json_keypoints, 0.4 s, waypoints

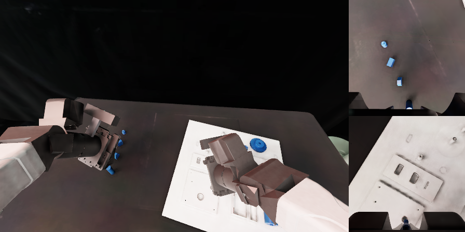R 319 -81 54, 40 10 -91, 27 -96 1, 9. L 375 269 89, 44 -20 -87, -41 -91 0, 44. Camera 192 55 550, 63 0 -78, 4 -100 2
{"right": {"points": [271.4, -93.7, 163.4, 315.4, -67.0, 54.0, 323.2, -95.4, 54.2]}, "left": {"points": [321.7, 292.2, 194.3, 361.9, 239.3, 89.3, 388.3, 297.9, 89.5]}}

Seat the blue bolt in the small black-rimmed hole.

{"right": {"points": [269.9, -92.9, 165.1, 315.5, -69.9, 56.1, 320.9, -89.2, 56.1]}, "left": {"points": [313.6, 290.0, 182.5, 348.6, 241.3, 73.7, 372.5, 300.4, 73.7]}}
